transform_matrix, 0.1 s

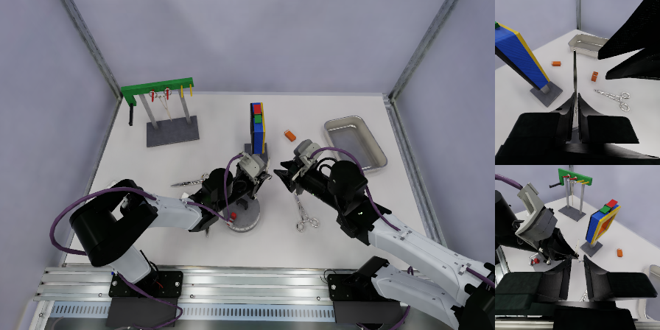R 269 -66 216, 66 74 -14, 75 -65 7, 24. L 296 -30 134, 64 -75 -13, -76 -64 -4, 4. Camera -110 12 854, 52 2 -85, 2 -100 -1
right matrix: 0.037 0.754 0.656 0.269 0.154 -0.653 0.741 -0.066 0.987 0.073 -0.141 0.216; gripper: 0.024
left matrix: 0.056 -0.763 0.644 0.296 -0.130 -0.645 -0.753 -0.030 0.990 -0.041 -0.135 0.134; gripper: 0.004

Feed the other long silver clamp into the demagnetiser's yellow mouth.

left matrix: -0.007 -0.755 0.656 0.301 -0.074 -0.654 -0.753 -0.033 0.997 -0.054 -0.052 0.154; gripper: 0.000
